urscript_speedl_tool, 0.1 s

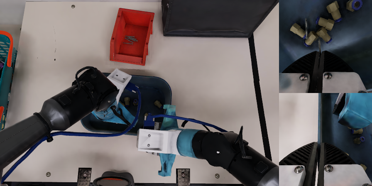R 9 622 62, -59 79 17, 8 -15 98, 3. L -88 652 118, -2 100 -3, 89 0 -45, 1. Camera 691, 0 96 28, 100 0 0

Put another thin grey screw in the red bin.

speedl(in_tool([0.000, 0.000, 0.000, 0.00, 0.00, 0.00]), a=5) # right
rq_move(255) # right
speedl(in_tool([0.225, -0.086, -0.099, 0.11, 0.57, 1.30]), a=5) # left
rq_move(255) # left
